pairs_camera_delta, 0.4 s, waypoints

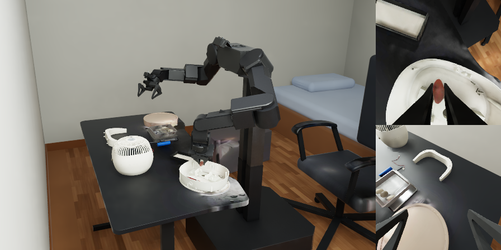R -250 -173 2305, -40 81 -43, -86 -18 47, 99. L 62 163 1700, 5 70 71, 98 10 -17, 17. Camera 802, 0 -94 -34

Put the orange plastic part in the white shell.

R: position x=+0 y=+0 z=+0 rotation rx=+0.0 ry=-0.2 rz=+0.0 grip=-1 | L: position x=+10 y=+24 z=+9 rotation rx=+0.6 ry=+0.3 rz=-2.0 grip=-7
